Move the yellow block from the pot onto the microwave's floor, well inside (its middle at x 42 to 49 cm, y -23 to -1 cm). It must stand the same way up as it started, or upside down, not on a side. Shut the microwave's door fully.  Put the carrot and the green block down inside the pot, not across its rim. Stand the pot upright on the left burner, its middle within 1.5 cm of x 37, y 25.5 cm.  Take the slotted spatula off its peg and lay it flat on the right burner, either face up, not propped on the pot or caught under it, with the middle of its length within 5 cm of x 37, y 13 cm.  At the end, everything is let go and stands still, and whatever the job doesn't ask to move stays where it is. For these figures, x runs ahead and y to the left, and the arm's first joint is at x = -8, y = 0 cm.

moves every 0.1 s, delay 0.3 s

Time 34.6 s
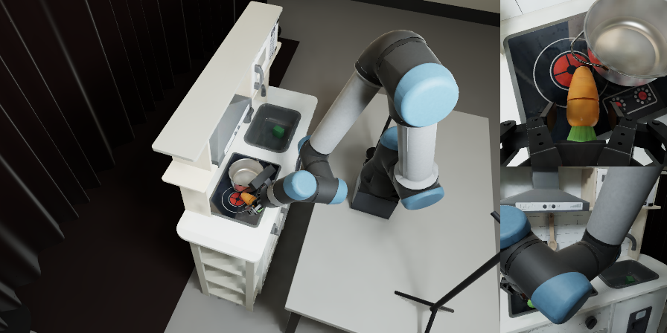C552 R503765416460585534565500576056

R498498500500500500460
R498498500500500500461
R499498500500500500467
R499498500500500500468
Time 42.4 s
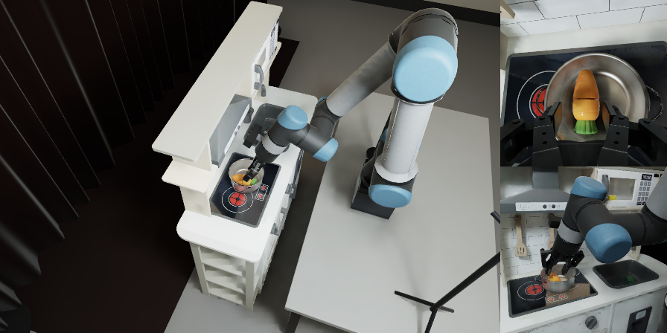C552 R498754438457590499533518593045

R500494500
R499498500
R499498500
R499498500
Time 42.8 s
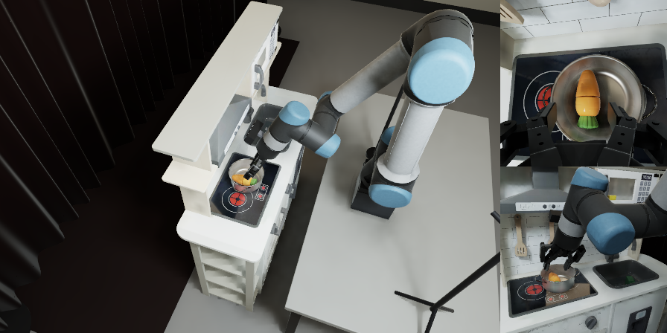C552 R499751438457590498533517593056

hold
hold
hold
hold
R506502518503505498500
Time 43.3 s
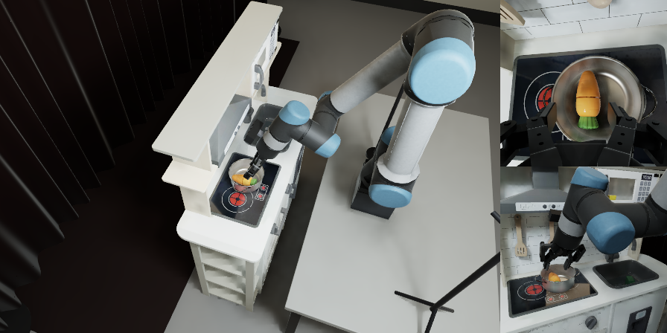C552 R499750438457590499533517593056

R522506556510517492500
R540507587515527486500
R542505580514525486500
R525502542507514492500
R509501511502504498500
hold
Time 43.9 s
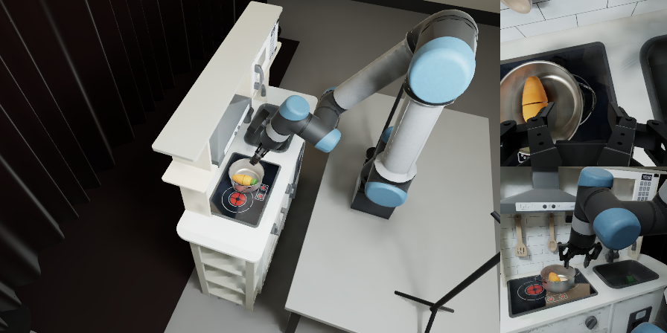C552 R510752462472594521557499582056

hold
hold
hold
R501504507500500499500
